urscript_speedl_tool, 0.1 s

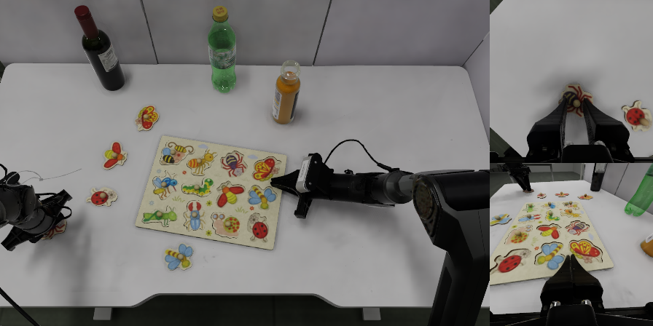R 81 830 352, -85 46 25, 28 0 96, 0. L -404 830 254, -15 98 13, 66 1 75, 27. Camera 847, 1 90 43, 100 -1 0

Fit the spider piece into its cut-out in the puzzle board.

speedl(in_tool([0.005, 0.000, -0.003, 0.00, 0.00, 0.00]), a=5) # right
rq_move(255) # right
speedl(in_tool([-0.004, -0.005, 0.002, 0.00, 0.00, 0.00]), a=5) # left
rq_move(185) # left
